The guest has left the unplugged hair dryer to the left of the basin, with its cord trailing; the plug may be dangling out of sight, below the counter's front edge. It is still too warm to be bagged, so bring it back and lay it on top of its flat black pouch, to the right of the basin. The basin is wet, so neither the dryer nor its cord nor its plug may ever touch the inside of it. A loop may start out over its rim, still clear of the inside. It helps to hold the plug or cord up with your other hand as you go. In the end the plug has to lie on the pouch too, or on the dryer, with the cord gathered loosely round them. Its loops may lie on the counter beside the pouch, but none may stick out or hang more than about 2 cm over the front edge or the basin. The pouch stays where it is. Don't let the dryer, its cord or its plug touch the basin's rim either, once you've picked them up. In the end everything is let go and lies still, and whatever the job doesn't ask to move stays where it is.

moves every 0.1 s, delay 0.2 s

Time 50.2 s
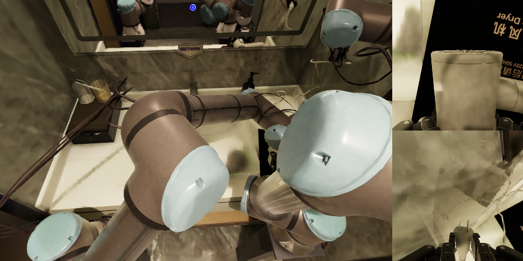C553 R625602400548586516448543426026 L588687342502599488600499508066

R500502500 L498506499
R500502500 L498507499
R500502500 L499507499
R500502500 L499507499
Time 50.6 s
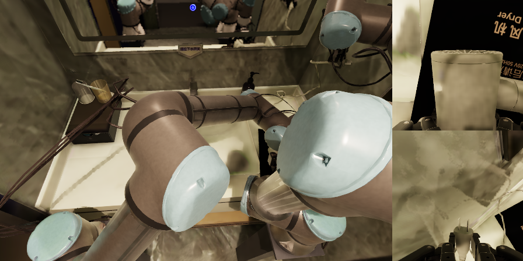C553 R625602400548586516447543427026 L588687342502599488600499508066

R500502500 L499506498
R500502500 L499505498
L498503498
L498503498
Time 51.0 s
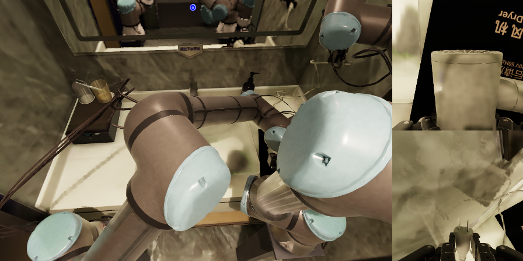C553 R625603400548586516447543427026 L588689342502599488600499508066

L498502499
L499502499
hold
hold
